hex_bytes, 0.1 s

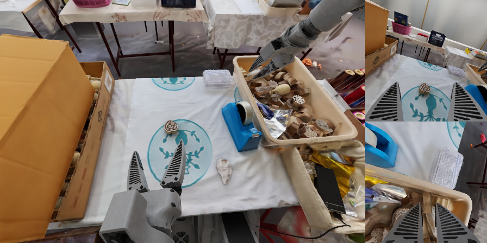R 337 427 515, -15 94 31, -37 -35 86, 30. L -51 360 127, -3 35 94, 94 -30 15, 119. Camera 542, 3 86 51, 100 -4 0

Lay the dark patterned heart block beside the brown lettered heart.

8108087FF800800800C0A80080080080080080002E
